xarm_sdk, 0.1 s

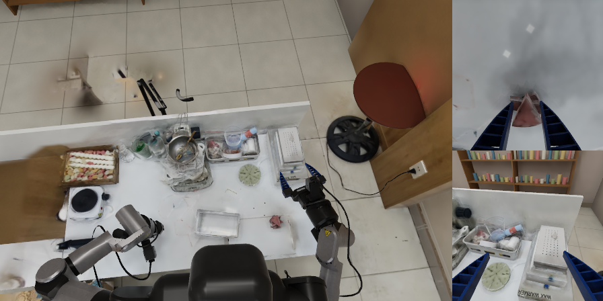R 439 -304 258, 92 29 -26, 30 -95 0, 102. L 263 279 43, 1 0 -100, -28 96 0, 36. Camera 77 -20 1347, 39 -2 -92, -5 -100 0
right.set_servo_cartesian([439.0, -304.4, 258.4, -179.8, -74.9, 17.4])
right.set_gripper_position(850)
left.set_servo_cartesian([263.2, 278.9, 43.3, -180.0, 0.4, -163.9])
left.set_gripper_position(297)

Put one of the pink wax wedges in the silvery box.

left.set_servo_cartesian([260.9, 278.6, 34.4, -180.0, -0.2, -163.9])
left.set_gripper_position(184)
